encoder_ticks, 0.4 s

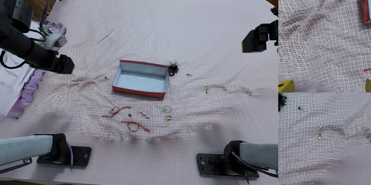R joints -13 76 98 -82 -6 -12, 275 -356 314, 50 -1 -86, 0 -100 1, 94. L joints 3 69 78 -76 5 13, 251 309 241, 39 -7 -92, -19 -98 -1, 69. Camera -69 -5 548, 59 6 -81, 6 -100 -3
1897,2915,3167,1110,1978,1915,94,2084,2829,2933,1184,2108,2199,69

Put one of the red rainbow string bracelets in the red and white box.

1897,2915,3167,1110,1978,1915,94,1987,2777,2798,1258,2106,2202,58
